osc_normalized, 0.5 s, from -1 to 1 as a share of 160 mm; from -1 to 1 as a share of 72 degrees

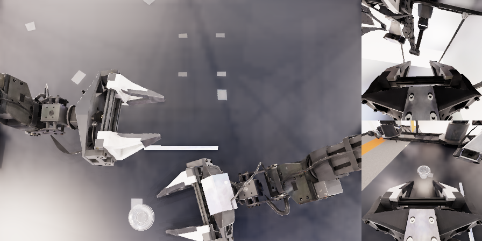R -121 24 23, -23 90 -38, 97 25 0, 60. L 15 39 183, -4 -97 23, 98 -8 -15, 60. Camera -161 -4 798, 27 1 -96, 0 -100 -1

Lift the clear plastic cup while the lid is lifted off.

[-0.038, 0.197, -0.076, 0.001, 0.004, 0.003, -1.00, -0.004, 0.001, -0.003, 0.000, 0.000, 0.000, -1.00]
